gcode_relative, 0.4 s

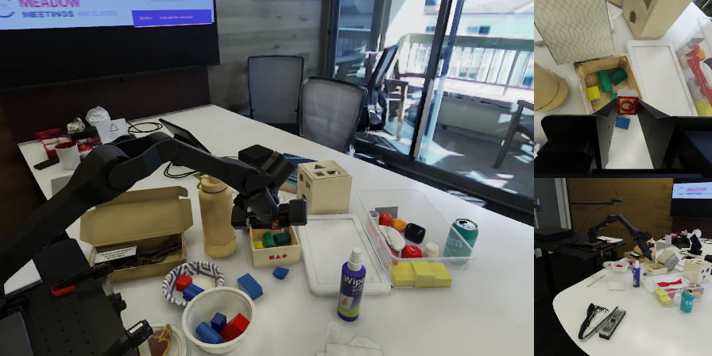R 613 4 128, 53 18 -83, 58 -79 20, 24. Camera 126 -509 638, 59 66 -46, 74 -67 -1

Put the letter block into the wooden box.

G91 G1 X5.2 Y5.9 Z-10.2 A-0.1 B0.4 C0.5 S18.2
